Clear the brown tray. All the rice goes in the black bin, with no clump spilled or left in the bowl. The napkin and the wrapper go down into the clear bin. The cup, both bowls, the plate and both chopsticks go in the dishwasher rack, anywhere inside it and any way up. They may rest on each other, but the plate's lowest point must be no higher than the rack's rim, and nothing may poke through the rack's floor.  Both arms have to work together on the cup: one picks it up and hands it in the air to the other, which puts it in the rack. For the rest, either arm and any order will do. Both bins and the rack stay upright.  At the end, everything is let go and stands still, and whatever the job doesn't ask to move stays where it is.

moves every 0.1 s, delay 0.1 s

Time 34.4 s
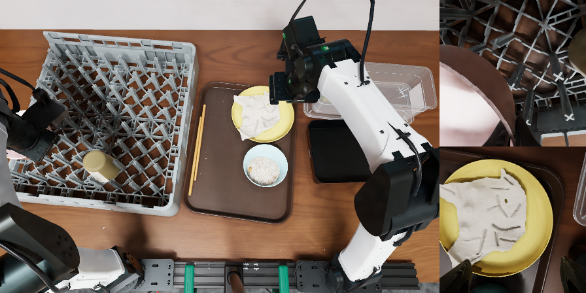C571 R542667341493596527600506506064 L397662306484598514588521457003

hold
hold
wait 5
R499509501498500500500 L500508500497500499506
R499517502497500499500 L501517499495501497500
R498532503493500498500 L501524498493500495500
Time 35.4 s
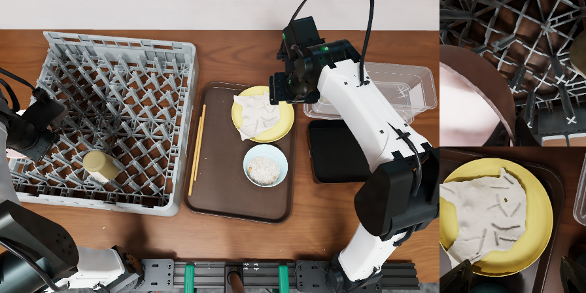C571 R542667341493596526600506506064 L397664306485598513588519457003

R497546504489500497500 L502527498492500495500
R496557505487500497500 L502525497493500496500
R495555507488500497500 L502521497494500496500
R494547510490500498500 L503513496496500498500
R493541513492500498500 L504511495496500498500
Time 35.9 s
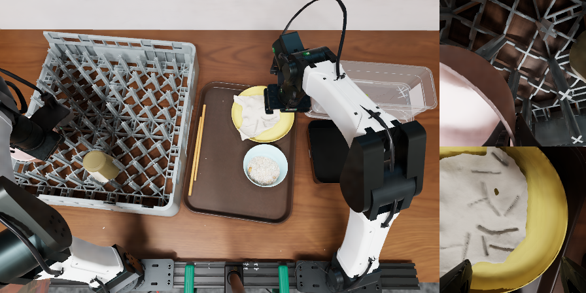C571 R542685341497599511600502505064 L397671307489599507589513456004

R493534511494500499500 L504511494496500498525
R494529508495500499500 L504511494496500498525
R495524507496500499500 L504510494497500498514
R495522508497500499500 L504507495497500498500
R495516507 L505497494497500498500
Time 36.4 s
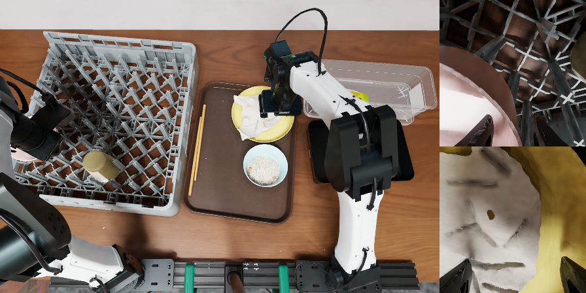C571 R541697342499600503600501505064 L396672307490599506589512455028

R496510506 L506487493497500498500
R496506506499501500495 L507466494
R497507505499501500495 L507451496
R497507505499500500491 L506453498
R497507504499500500491 L505461499
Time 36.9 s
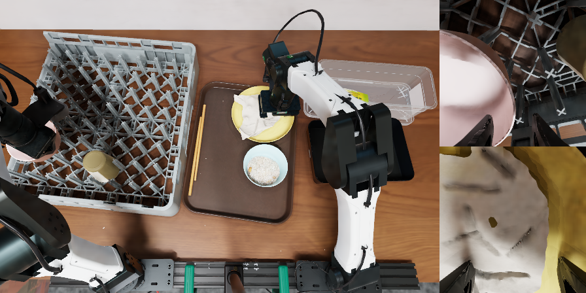C571 R540698343499600503600501505058 L398662306492600503589508455028

R497507504499500500491 L506478498
R497507504499501500491 L505488498
R497507504499501500491 L506495496
R497507504499500500491 L506496496
R497507504499500500491 L506496496
